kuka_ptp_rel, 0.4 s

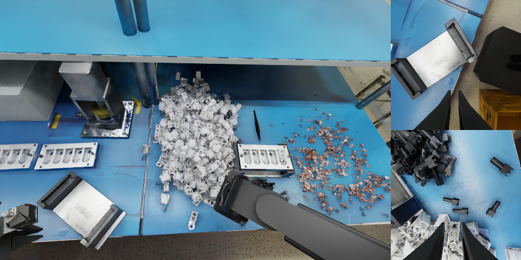R joints -76 32 113 -74 113 -3 -55, 524 -209 41, 23 -10 -97, -84 49 -25, 22. L joints 56 -47 -65 88 67 -34 -68, 452 205 133, 11 -32 -94, -94 -34 0, 10. Camera 432 -68 553, 50 -10 -86, -7 -99 8

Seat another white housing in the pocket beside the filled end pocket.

R: PTP_REL {A1 0.54, A2 -1.25, A3 -0.07, A4 1.47, A5 -0.09, A6 -0.08, A7 0.22}
R: GRIP(21.8)
L: GRIP(9.2)
